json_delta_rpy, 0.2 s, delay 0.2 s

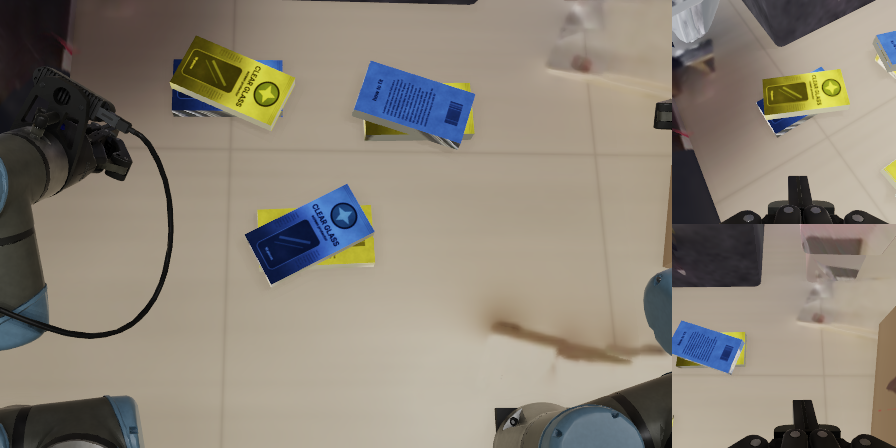R 373 -440 429, 50 2 -87, 2 -100 -2, 0. L 385 220 304, 53 -24 -81, -50 -87 -7, 0. Camera 1 -1 1236, 28 -6 -96, -1 -100 6

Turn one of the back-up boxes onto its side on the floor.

{"left": {"position": {"x": 35.5, "y": -19.8, "z": -3.6}, "rotation": {"roll": 3.6, "pitch": -2.7, "yaw": -7.5}}}
